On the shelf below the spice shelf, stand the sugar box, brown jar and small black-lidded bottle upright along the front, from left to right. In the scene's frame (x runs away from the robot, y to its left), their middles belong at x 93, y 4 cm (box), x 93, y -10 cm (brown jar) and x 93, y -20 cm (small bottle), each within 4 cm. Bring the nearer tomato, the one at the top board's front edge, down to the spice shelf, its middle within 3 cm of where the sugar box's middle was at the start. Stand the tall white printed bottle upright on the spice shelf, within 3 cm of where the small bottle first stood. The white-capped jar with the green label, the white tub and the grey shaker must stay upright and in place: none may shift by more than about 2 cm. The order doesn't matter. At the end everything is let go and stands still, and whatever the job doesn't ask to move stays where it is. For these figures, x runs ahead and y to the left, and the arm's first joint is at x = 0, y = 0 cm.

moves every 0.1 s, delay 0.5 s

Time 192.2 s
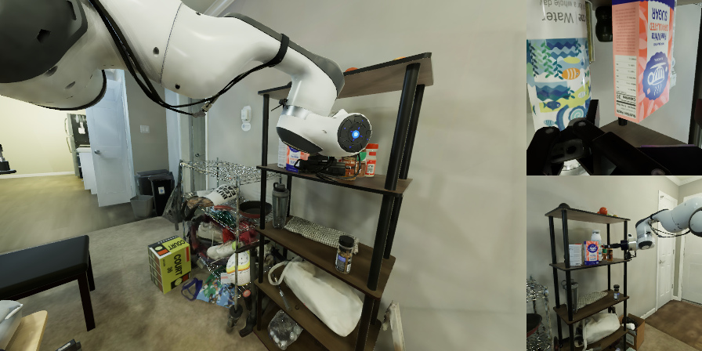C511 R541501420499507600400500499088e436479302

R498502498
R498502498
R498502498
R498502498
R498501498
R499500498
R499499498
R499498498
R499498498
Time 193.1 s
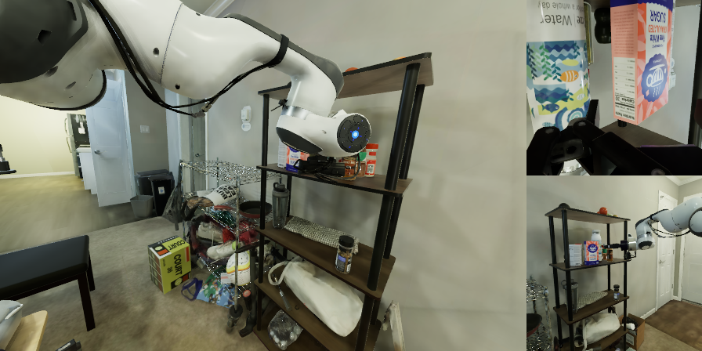C511 R541501420498507600400499498088e436479302

R500498511
R501498523
R502499532500499499500
R504499538
R507500536
R510501532
R511501528
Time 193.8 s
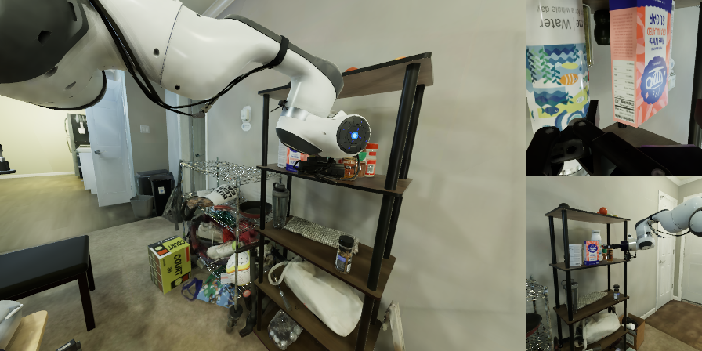C511 R541502421498508600400499498088e436479303

R511501526
R510500526
R509500526
R509500524
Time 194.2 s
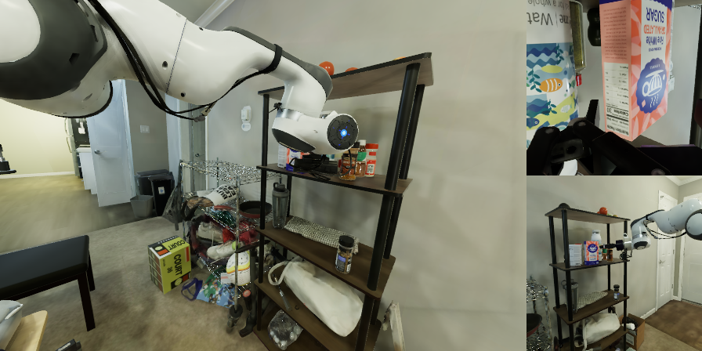C511 R539502430497509600400499497088e437482307

R508500521
R509500515
R508500511
R508500507
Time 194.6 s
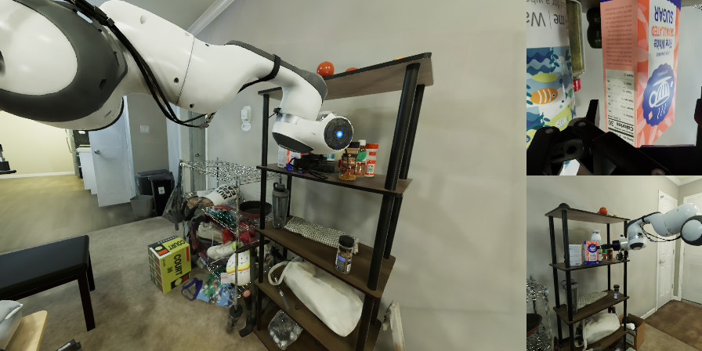C511 R539502435497509600400499497088e438487310

R507500506
R505499505501500500484
R502499504501500500484
R500499502501500500470
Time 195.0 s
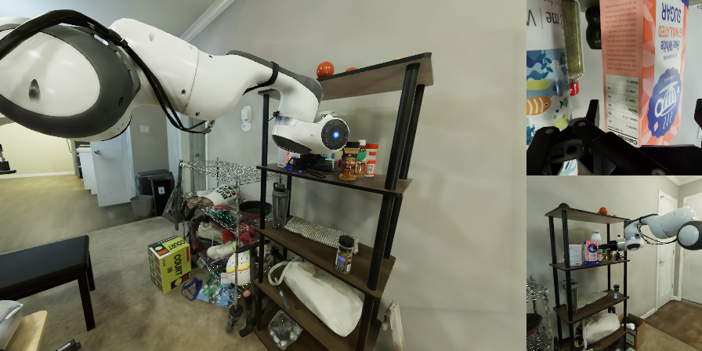C511 R539502439497509600400500497088e439490312

R498500500501500500481
R496499498501500500477
R494499495501500500484
R494499493501500500486
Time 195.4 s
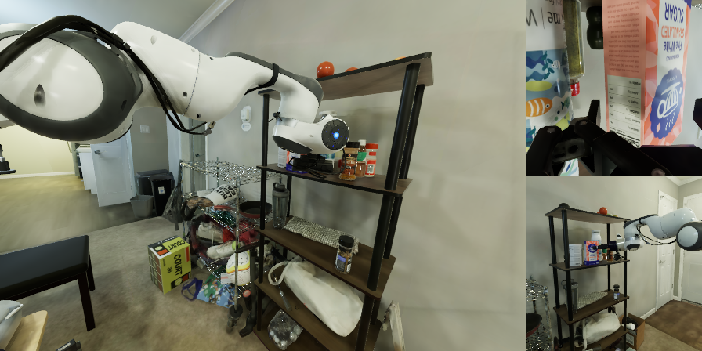C511 R540502439497509600400500497075e440491312

R495499491501500500493
R496499492502500499460
R497499493502499499460
R497492494502499499460
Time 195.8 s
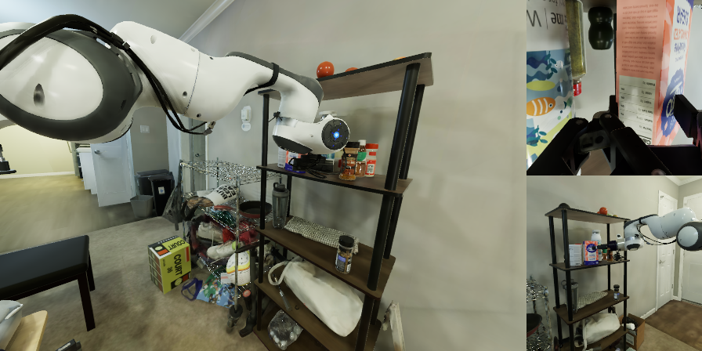C511 R540502439498509600400499498048e439490312

R496485494502499499461
R494478490502499498462
R491471486502499498462
R492473487503499499464
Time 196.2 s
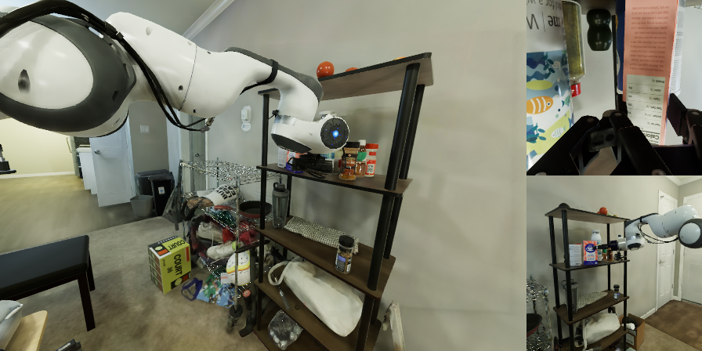C511 R539502437498510600400498498039e438488311

R493478489503499499467
R494483493503499500469
R494486496503499500469
R495486498503498499469
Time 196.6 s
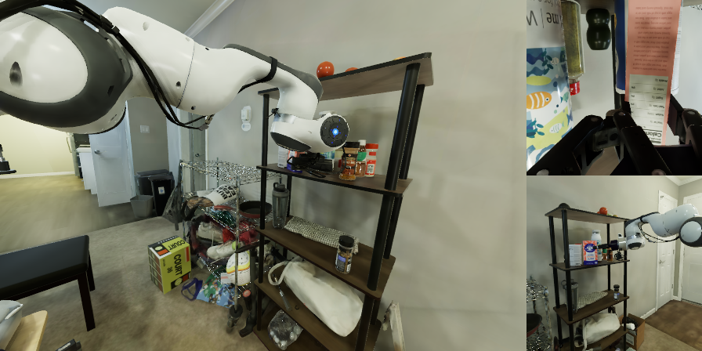C511 R538501436498510599400499498033e438486310

R495485498503498499490
R496484498503498499490
R496483499504499499490
R496483499504499499490
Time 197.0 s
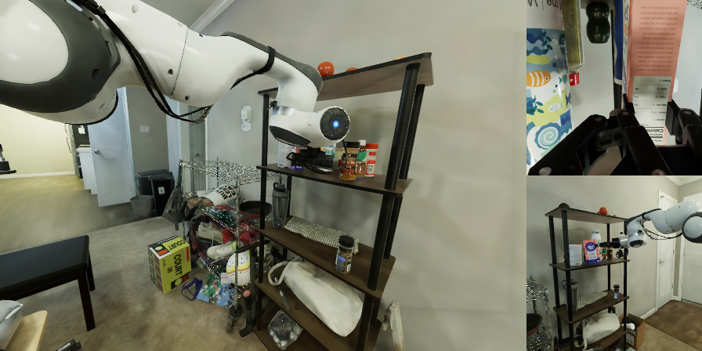C511 R538499434499511599400499499031e436484309

R496483499504499499490
R496484499504499499490
R496484499504499499490
R496485498504499499490
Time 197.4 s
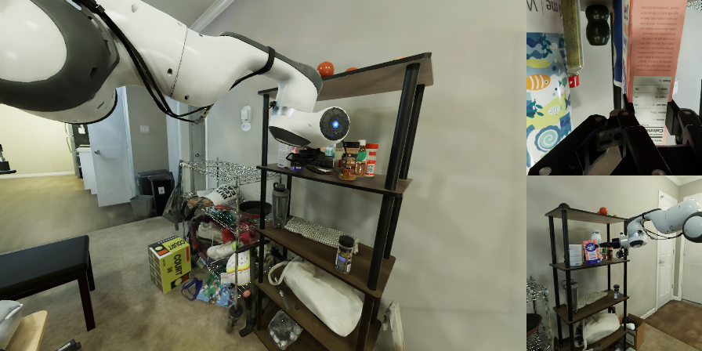C511 R538499434499511599400499499031e436483309

R497487498503499499490
R498488498503499499490
R498488499503499499490
R498488499503499499490
R498488499503499499490
R498488499503499499490
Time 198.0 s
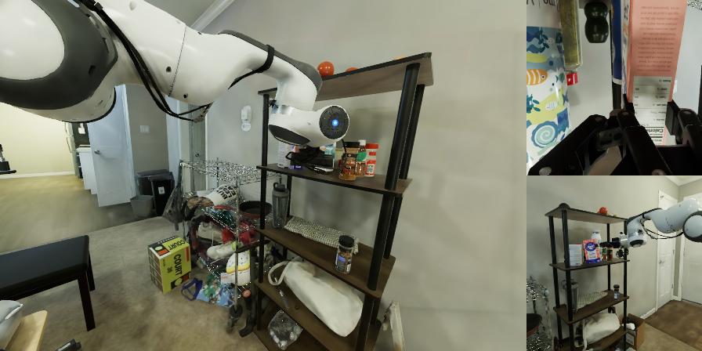C511 R537498434499511599400499499031e436483309

R498489499503499499490
R498490499503499499490
R499492499503499499490
R499495499
R499496499
R499497499
R499496499
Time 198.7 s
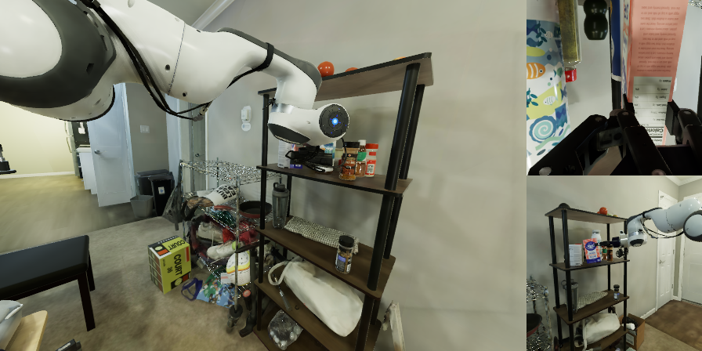C511 R537496434499510599400499499031e436482308

R499496499
R499496500
R499496500
R499496500
R499496499
R499496499
R500496499
R500497500
R500497500
R500497500
R495497492
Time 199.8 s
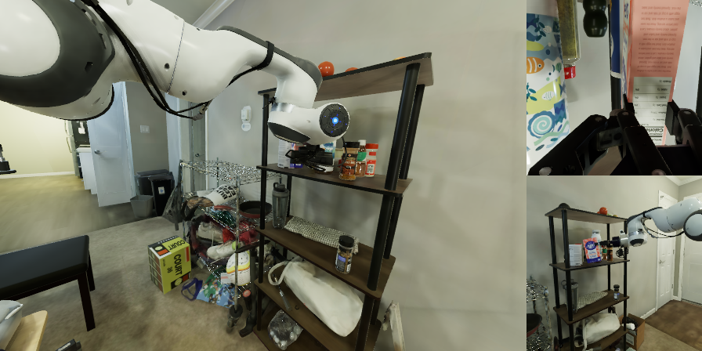C511 R537496433498510600400500498031e436482308

R490497485
R484497476
R480496471
R476496467
R474496465
R472498463
R471499461
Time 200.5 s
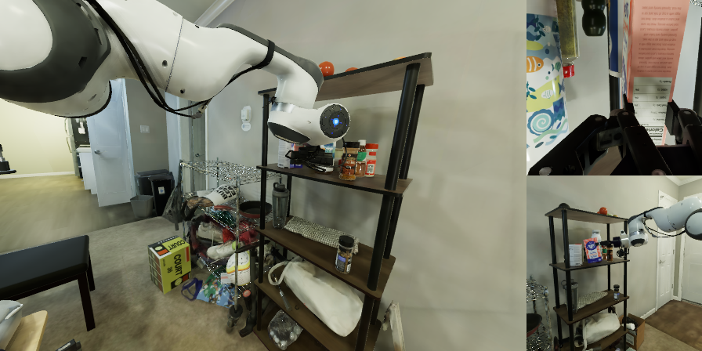C511 R536496431498509600400500498031e434479306

R471503459
R471506458
R478519464
R486531471
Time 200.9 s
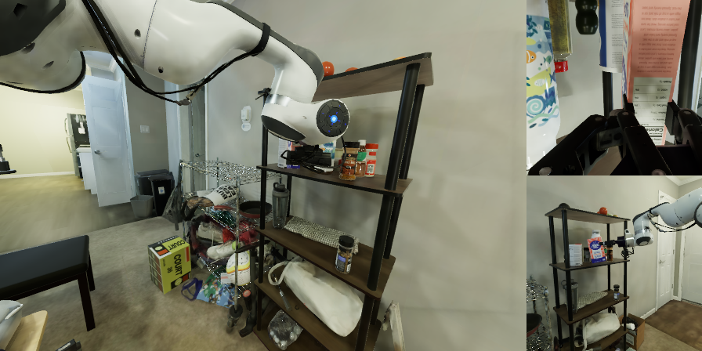C511 R530495422497509600400501497031e429472300

R493537479
R499542486
R503542490
R507542493501501501490
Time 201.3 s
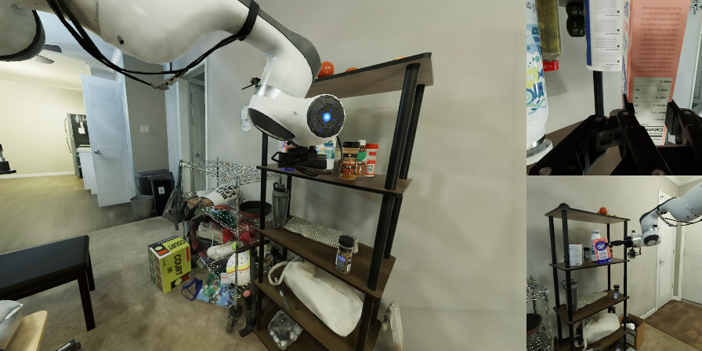C511 R523498412497509600400501497031e422465295

R510532496
R512534497502502500490
R513535497502502500490
R513541496502503500490
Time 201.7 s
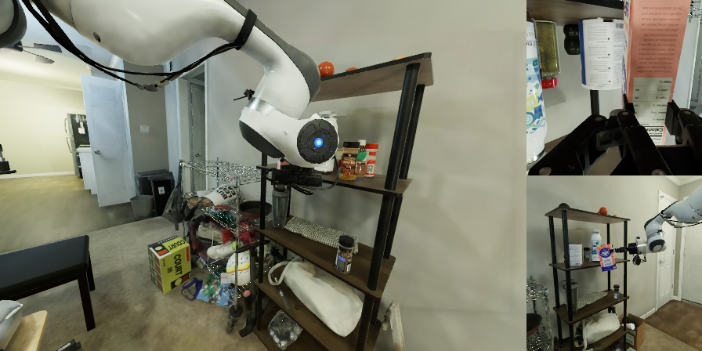C511 R520511406498510600400500497031e421464292

R512533497
R512535497502502500490
R513536497503503500490
R513541496503504499490
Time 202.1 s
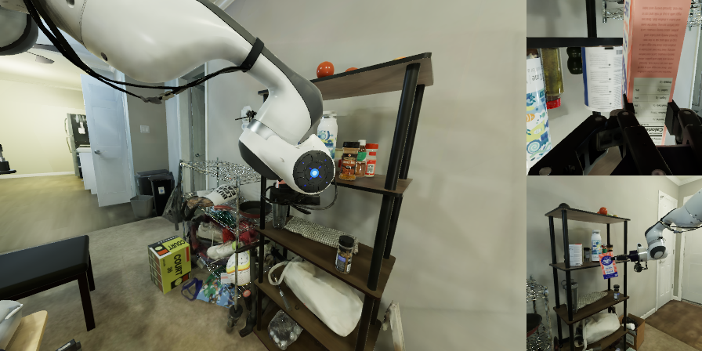C511 R521522405499510599400500499031e424465293

R512534497503503499490
R512536498502503500490
R513537498502504500490
R513541499503505500490
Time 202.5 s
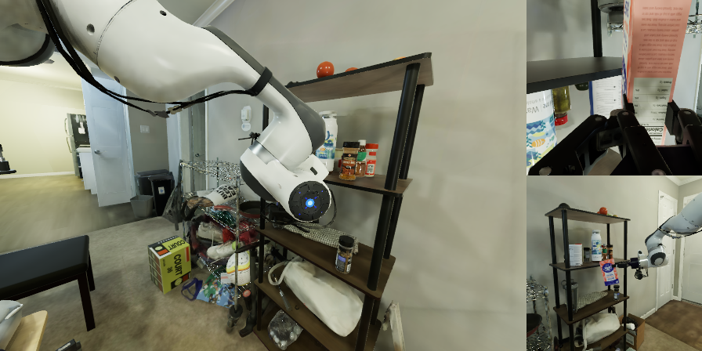C511 R522534403501511599400499501031e427468295

R512534499503504499490
R515534508502504499490
R518532517502503499490
R521531524502503499490
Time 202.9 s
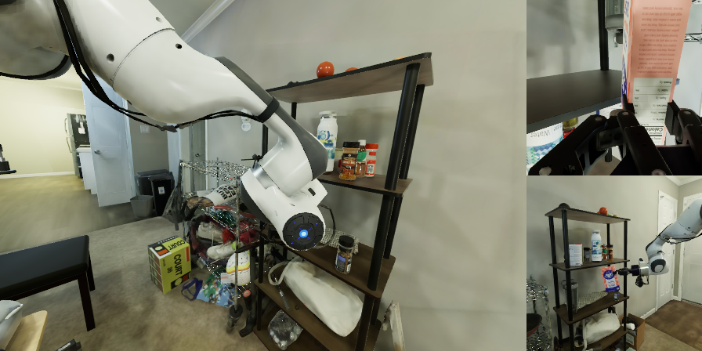C511 R524546402505510599400499505031e431472297

R526530533502502499490
R529530540
R528525536
R528523540
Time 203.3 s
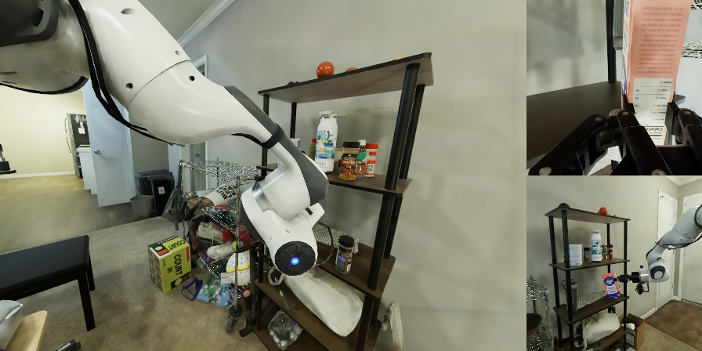C511 R525557402509509599400499509031e435476299

R529522542
R530522545
R530523546
R529523545
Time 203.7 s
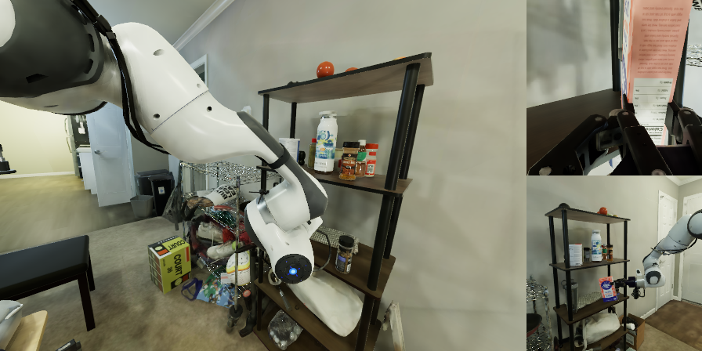C511 R528565410510508599401499510031e439483303

R529523544
R528522542
R527521540
R524523536
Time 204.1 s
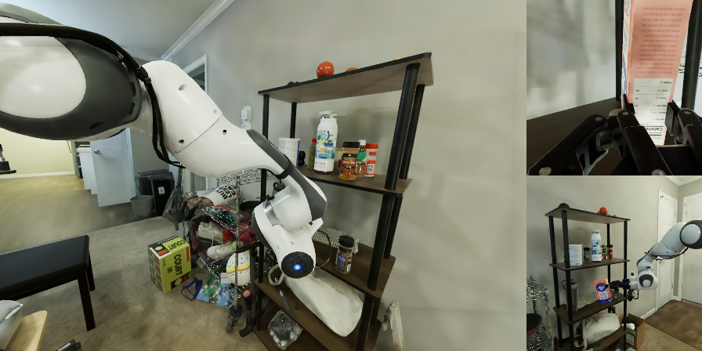C511 R532569420510508599401501510031e443492309

R522526532
R517528524
R514530517
R511529512
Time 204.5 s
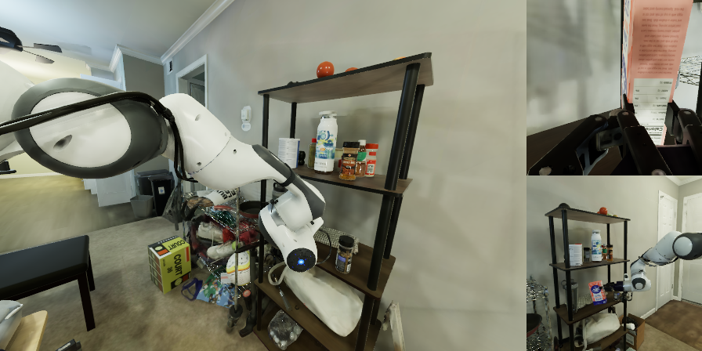C511 R537574430510508599401501510031e446503314

R510526509
R508521508
R507517508
R506519507
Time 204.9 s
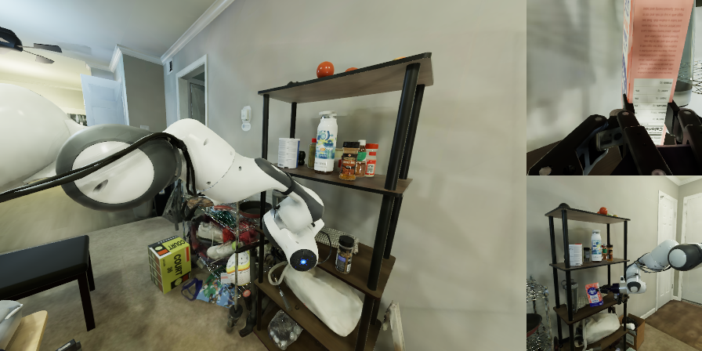C511 R540580435510507599401501510031e448512317

R505520506
R504522506
R503524505
R503526505498501502490
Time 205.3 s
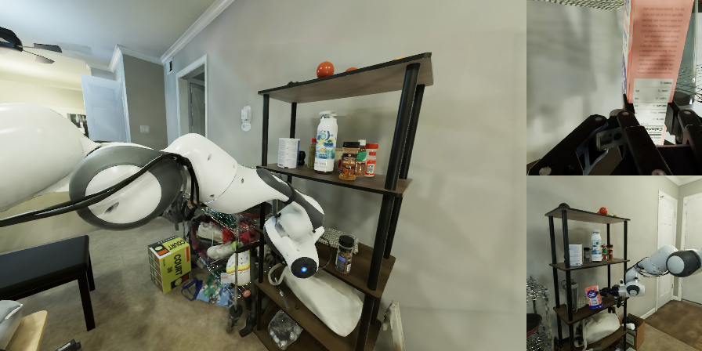C511 R541584436511507599401501511031e449517318

R502528504498501502490
R502528504498501502540
R501528504497501502540
R501528504497501502540
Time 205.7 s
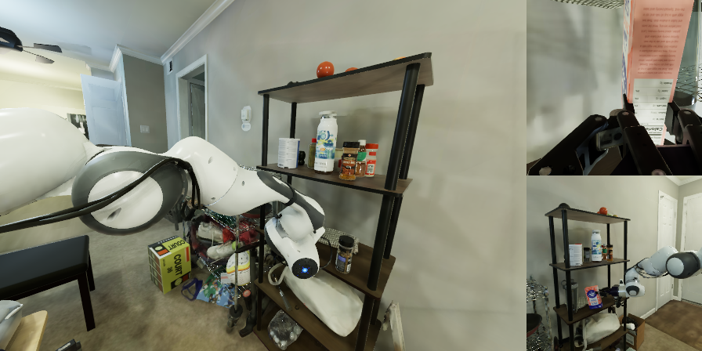C511 R542584437511506599401501511031e449519318

R501526504497501502531
R502523504497501501522
R502521504497501501512
R502521504497501501500
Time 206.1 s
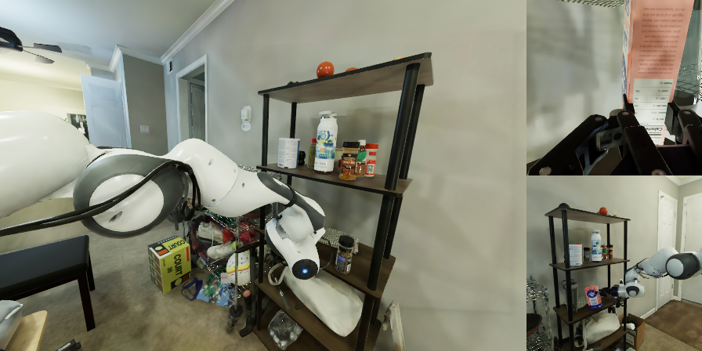C511 R542585437511505599401501511039e449520318

R502521503497501501500
R502521503497501501500
R502521503497501501500
R502521503497501501500
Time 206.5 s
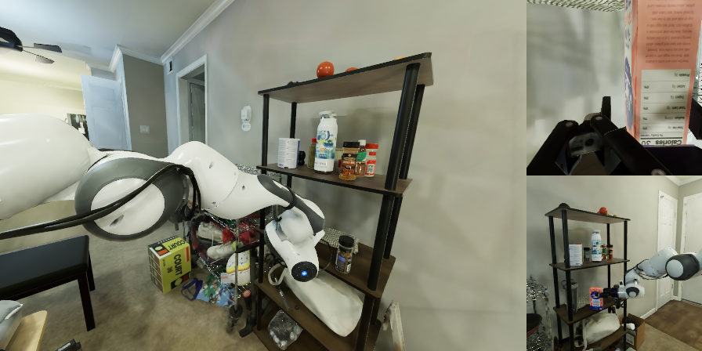C511 R542586437511505599401501511070e449521318

R502521503497501501500
R501519504
R500513504
R500506504
R501501502
R502499501
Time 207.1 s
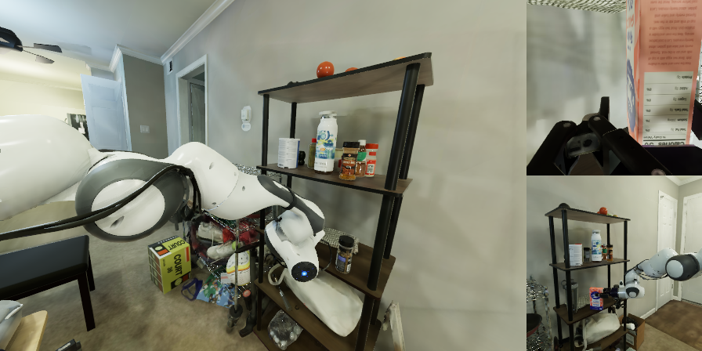C511 R542588437512506599401500512070e449522318

hold
hold
hold
hold
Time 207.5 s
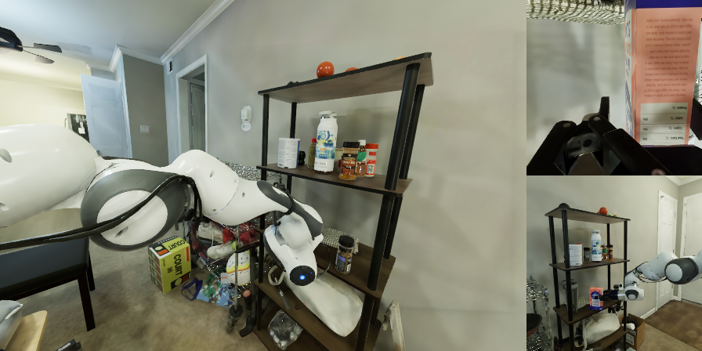C511 R542592438512507599401500512070e449525319

R499500492
R497500483
R495499473498499501500
R493498465
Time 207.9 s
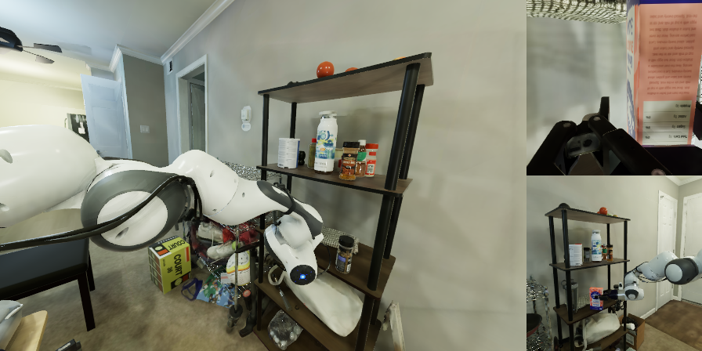C511 R542591438512507599401500512070e449525319

R489493457498499501500
R485490451
R481487447497498499500
R478485444496498499500
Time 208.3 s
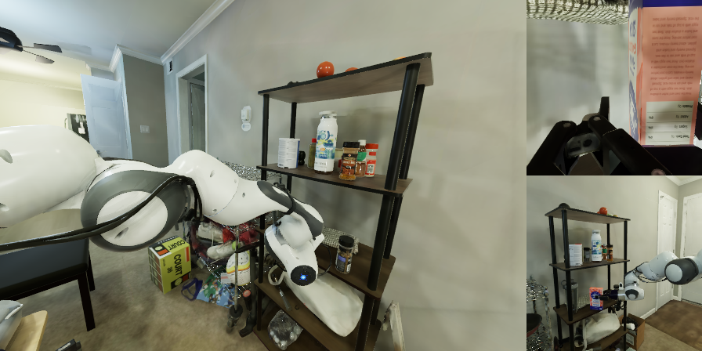C511 R543592436513508599401500513070e450524318

R477480443496498499500
R475474443495498499500
R473464448495499499500
R472456452494501499500
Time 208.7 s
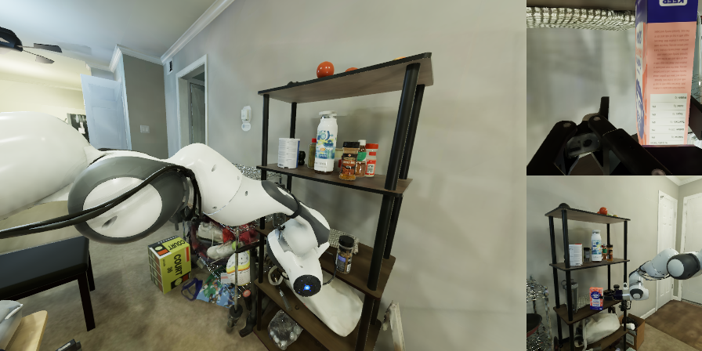C511 R545593426514509599401498514070e451517315

R471444463494502500500
R472437471492503500500
R473430480491505501506
R474425486491506503506
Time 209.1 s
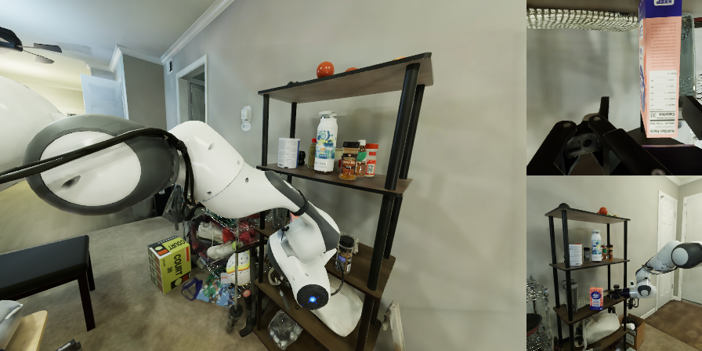C511 R545589412515514598401498516070e450505310

R474423491491507503506
R475423492491507503500
R476423491492507503500
R478424490493507503500
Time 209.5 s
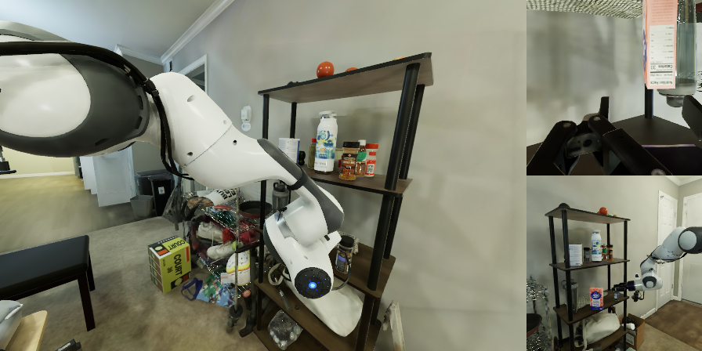C511 R544572405521518596402499521070e443490306

R480427489494507503500
R481430489495507502500
R482434489495507502500
R484437490496507501500
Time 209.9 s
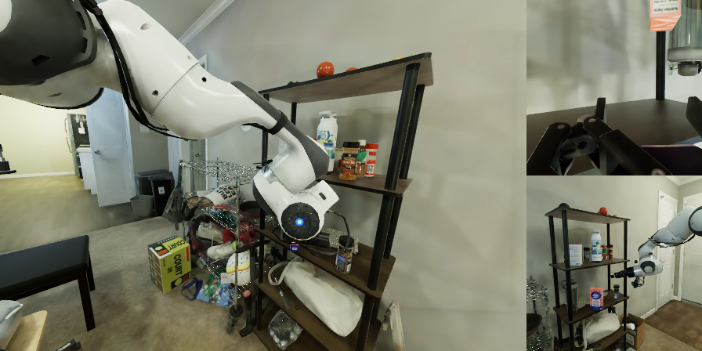C511 R543548406529524593405499530076e432476303

R486441492496507501505
R488443494497506500505
R490447495498506500505
R492450496498505500500
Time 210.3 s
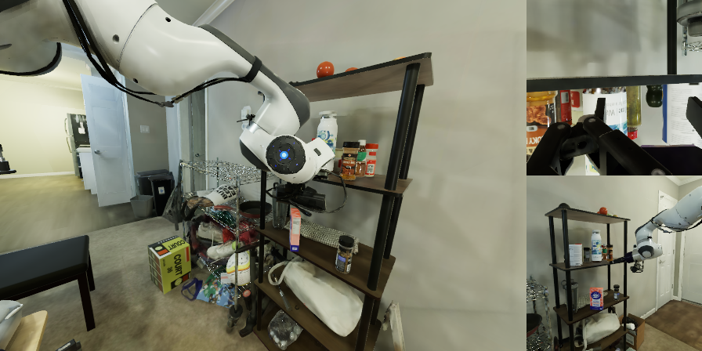C511 R542524406537528589408499539076e423467300

R493453496499505500500
R494455496499505500500
R494457496499505499500
R494459497499505499500
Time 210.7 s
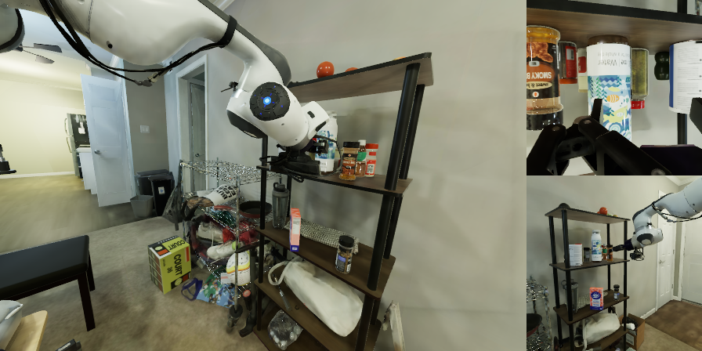C511 R540504405544529585411500546081e416463297

R494461497499504499500
R494462498499504499500
R495464497499504499500
R495466497500504499500
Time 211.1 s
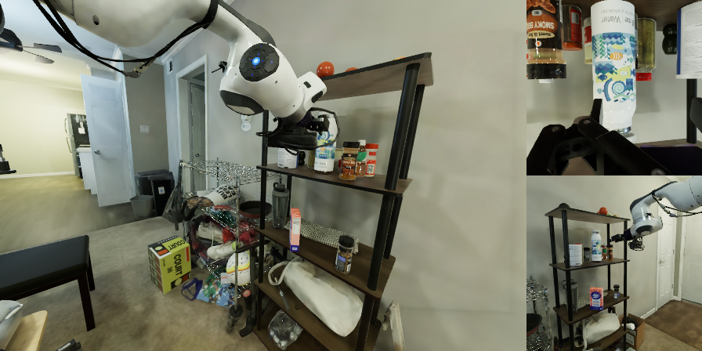C511 R540488405549528582414499552082e412461296

R495468498500504499500
R495469498500503499500
R495470498499503499500
R496470497499503499500
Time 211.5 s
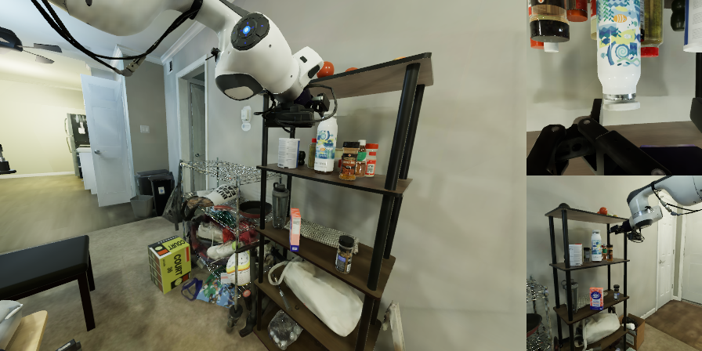C511 R540475406554526580417500556082e411460296

R496472497500503499500
R496473498500503499500
R496476498500503499500
R497478498
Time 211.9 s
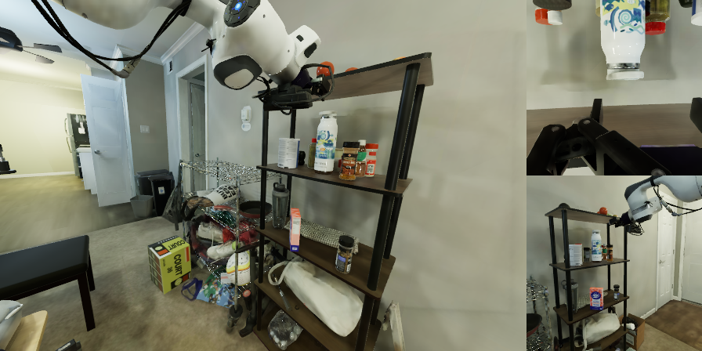C511 R540463406558524578420500560082e410460296

R498480498499502500500
R499481498499503500500
R500484499
R500486500499502500500
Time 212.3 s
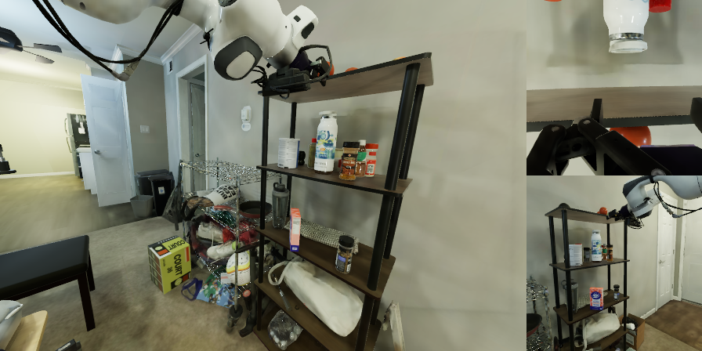C511 R539452406562521576423500563082e409460297

R502489501499502499500
R504491502
R507494504
R509496505498502500500
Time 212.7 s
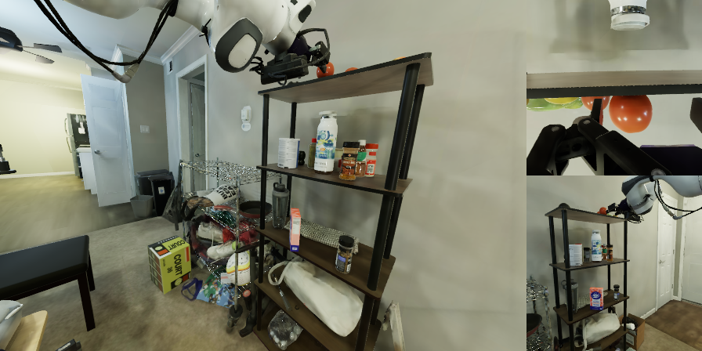C511 R539444406565519574425499566082e409460297

R510500507497501500500
R510503508497501501500
R509506507496500501500
R507508504496500501500
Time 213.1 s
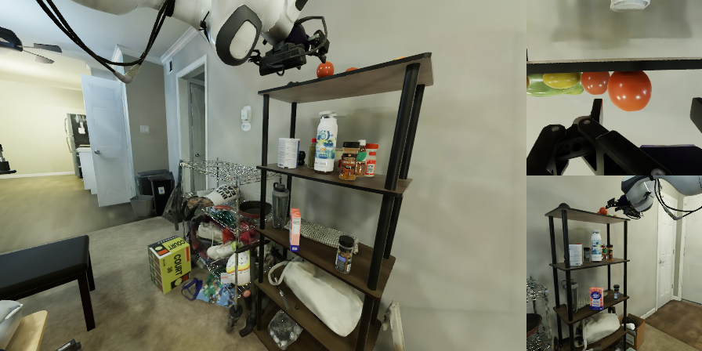C511 R538437406566516573426498567082e409460298

R505509502496499501500
R504510500496499501500
R503510499496499502500
R503510499496499502500
